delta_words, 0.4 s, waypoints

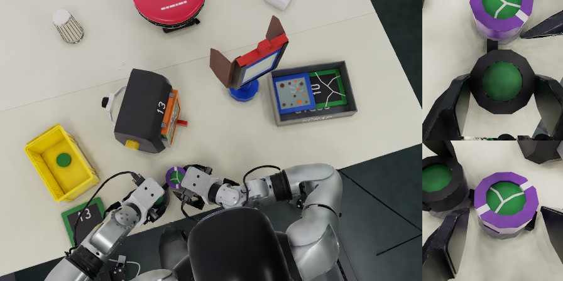R -71 918 120, -77 54 34, 41 0 91, 64. L -136 918 76, 38 84 39, 72 0 -70, 54. Camera 955, 0 97 24, 100 0 0

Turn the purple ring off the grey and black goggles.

R left 13 down 4 away 6 tipleft 1 open 1 L right 0 tipaway 0 close 42
